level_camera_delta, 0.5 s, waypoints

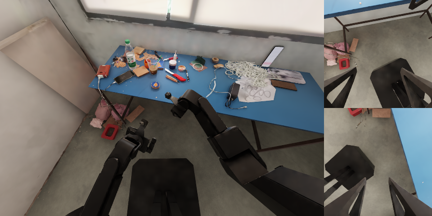R 94 538 288, -16 98 12, 59 0 80, 50. L -82 537 148, 25 82 52, 90 0 -44, 99. Base. Camera 614, 1 86 51, 100 -1 0

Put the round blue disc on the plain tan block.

R500500500500500500499 B525500499
